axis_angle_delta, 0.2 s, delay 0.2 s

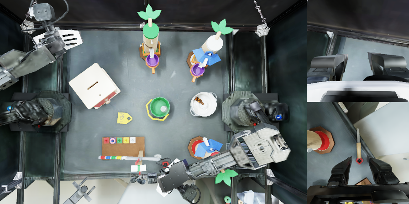R -274 -118 67, -19 -27 -94, -82 57 0, 45. L 295 310 205, 63 12 -76, 18 -98 -1, 34. Camera 2 -3 852, 6 -3 -100, 0 -100 3

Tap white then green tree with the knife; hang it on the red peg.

right position: -0.5 0.0 -1.0; rotation: -0.38 0.06 0.92 1.3; gripper: 4.6
left position: 0.0 -0.4 -0.2; rotation: 0.03 0.72 -0.69 0.7; gripper: 3.4
